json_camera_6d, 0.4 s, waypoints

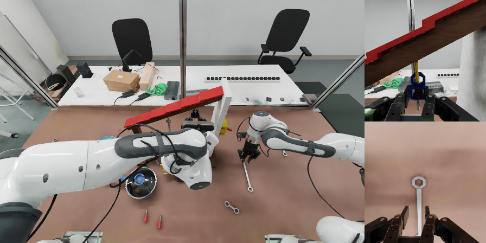R 416 258 917, 0 85 52, 100 1 -2, 31. L 66 -26 714, 2 -67 74, 100 2 -1, 28. Camera 930, 0 -63 -78
{"right": {"position": [0.416, 0.258, 0.917], "rotation": [0.024, -0.518, 0.855, 1.000, 0.015, -0.019], "gripper": 0.031}, "left": {"position": [0.066, -0.026, 0.714], "rotation": [0.009, -0.738, -0.674, 1.000, 0.020, -0.009], "gripper": 0.028}}

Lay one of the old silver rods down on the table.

{"right": {"position": [0.416, 0.258, 0.917], "rotation": [0.024, -0.519, 0.855, 1.000, 0.016, -0.018], "gripper": 0.032}, "left": {"position": [0.065, -0.021, 0.714], "rotation": [-0.001, -0.732, -0.681, 1.000, 0.014, -0.017], "gripper": 0.000}}
